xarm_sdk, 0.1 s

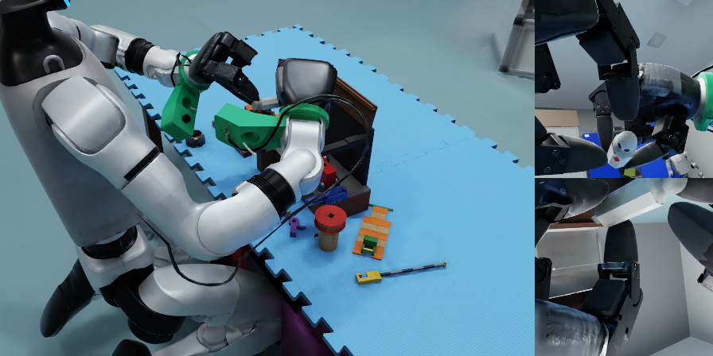R 318 -67 231, 37 63 -68, 21 66 72, 16, tips 7 75 124, 4 100 118, -42 46 51. L 278 -37 237, 56 -73 -40, 37 64 -67, 26, tips -5 -72 128, -6 -104 123, -46 -48 60. Camera -94 -681 655, 41 67 -62, 85 -53 0
right.set_servo_cartesian([317.6, -67.4, 231.5, 133.4, 6.3, 155.6])
right.set_gripper_position(146)
right.move_thumb(7.3, 74.6, 124.0)
right.move_index(3.9, 100.4, 117.5)
right.move_middle(-42.2, 45.9, 51.0)
left.set_servo_cartesian([278.3, -36.7, 236.6, -120.4, 38.7, -162.9])
left.set_gripper_position(229)
left.move_thumb(-5.1, -71.5, 128.0)
left.move_index(-5.9, -103.9, 122.9)
left.move_middle(-46.1, -47.8, 60.0)

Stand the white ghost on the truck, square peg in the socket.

right.set_servo_cartesian([317.6, -67.4, 231.5, 133.4, 6.3, 155.7])
right.set_gripper_position(0)
right.move_thumb(7.1, 73.9, 124.2)
right.move_index(3.8, 100.9, 117.7)
right.move_middle(-42.2, 45.9, 50.9)
left.set_servo_cartesian([284.2, -41.6, 231.8, -120.6, 38.6, -163.1])
left.set_gripper_position(290)
left.move_thumb(-4.9, -72.3, 127.8)
left.move_index(-5.7, -103.2, 122.7)
